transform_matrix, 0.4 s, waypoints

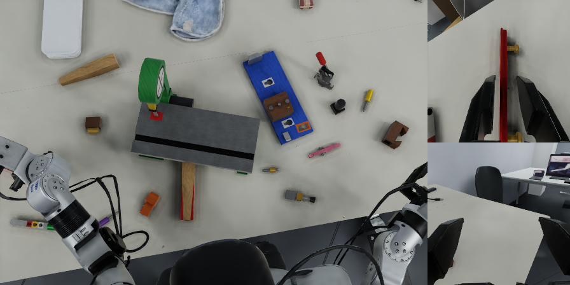R 126 -449 130, 56 -83 -1, -83 -56 0, 82. L 344 365 23, 32 62 -72, 81 -57 -13, 22. Camera 81 8 926, 25 -5 -97, -21 -98 0
right matrix: 0.006 -0.830 0.557 0.126 -0.006 -0.557 -0.830 -0.449 1.000 0.001 -0.009 0.130; gripper: 0.082
left matrix: 0.492 0.811 0.318 0.344 0.538 -0.570 0.621 0.365 0.684 -0.134 -0.717 0.023; gripper: 0.022

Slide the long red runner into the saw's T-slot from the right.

right matrix: 0.008 -0.830 0.557 0.126 -0.005 -0.557 -0.830 -0.449 1.000 0.004 -0.008 0.131
left matrix: 0.485 0.814 0.319 0.347 0.541 -0.566 0.622 0.376 0.687 -0.129 -0.715 0.013; gripper: 0.021
